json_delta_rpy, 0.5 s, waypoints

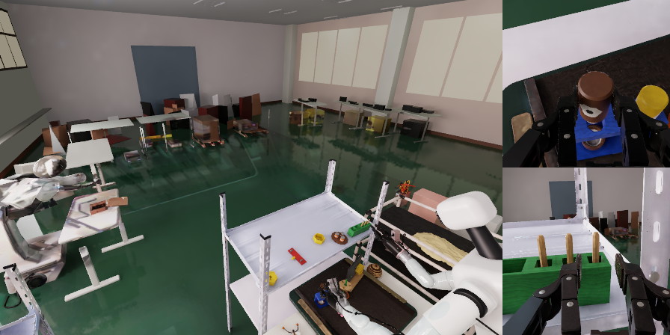R 640 -276 356, 97 -17 17, -16 -99 -4, 33. L 560 244 150, 82 -29 -49, -33 -94 1, 32. Camera -117 1122 1421, 79 -45 -42, -49 -87 0

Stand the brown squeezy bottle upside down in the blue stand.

{"right": {"position": {"x": -0.1, "y": 0.3, "z": -0.7}, "rotation": {"roll": 0.0, "pitch": 0.0, "yaw": 0.1}}, "left": {"position": {"x": -0.6, "y": -4.3, "z": -13.4}, "rotation": {"roll": -0.5, "pitch": 0.0, "yaw": 0.1}, "grip": 0.00}}
